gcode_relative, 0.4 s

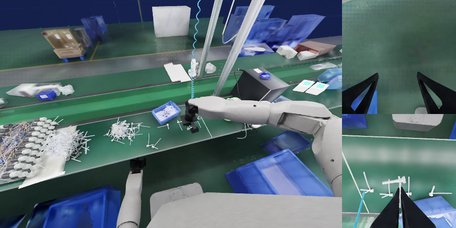R 517 -144 72, 0 -1 -100, -8 100 -1, 3. L 461 294 -320, 64 8 -76, -7 -98 -17, 89. Base. Head -12 53. Camera 169 47 710, 59 -12 -80, -20 -98 0

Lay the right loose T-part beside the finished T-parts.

T1 G91 G1 X11.5 Y-56.8 Z-3.3 A0.3 B0.4 C-8.6 S0.0
T2 G91 G1 X0.0 Y0.0 Z0.0 A0.0 B0.0 C0.0 S88.9
